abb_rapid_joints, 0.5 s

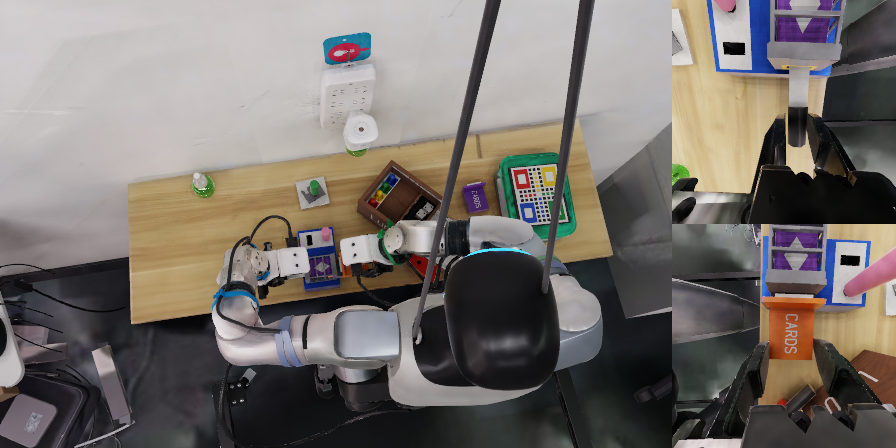R joints -63 3 87 24 38 45 19, 175 124 57, -9 44 -89, 98 17 -1, 42. L joints -4 71 -37 20 -5 -13 -48, 150 287 54, 4 -30 -95, -99 -16 1, 20. Camera -71 178 1220, 27 0 -96, 0 -100 0
T_ROB_R: MoveAbsJ [-62.8,3.0,87.2,24.4,37.5,45.3,18.5], vmax, fine, tool0;
T_ROB_R: g_MoveTo 42.4;
T_ROB_L: MoveAbsJ [-4.2,70.8,-36.5,20.1,-5.0,-12.6,-48.3], vmax, fine, tool0;
T_ROB_L: g_MoveTo 19.6;

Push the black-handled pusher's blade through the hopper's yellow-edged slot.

T_ROB_R: g_MoveTo 0.0;
T_ROB_L: MoveAbsJ [-4.2,70.7,-36.9,13.4,-4.1,-6.0,-47.4], vmax, fine, tool0;
T_ROB_L: g_MoveTo 0.0;
